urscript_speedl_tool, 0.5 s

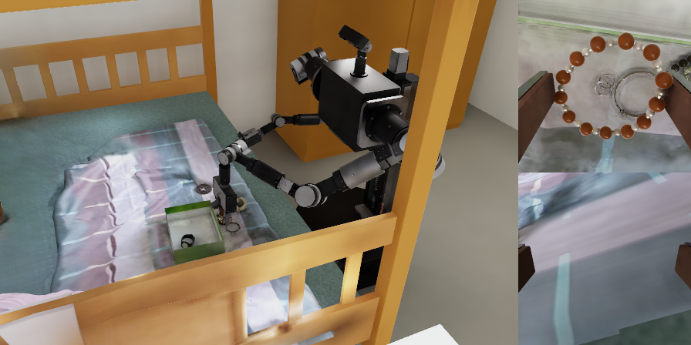R -147 1237 2029, -88 37 -30, -20 30 93, 74. L -141 1202 1430, -5 100 1, -42 -3 91, 56. Camera 1308, 0 56 83, 100 0 0

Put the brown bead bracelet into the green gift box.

speedl(in_tool([0.000, 0.000, 0.000, 0.00, 0.00, 0.00]), a=5) # right
rq_move(0) # right
speedl(in_tool([0.094, -0.012, -0.100, -0.05, 0.09, 0.01]), a=5) # left
rq_move(204) # left
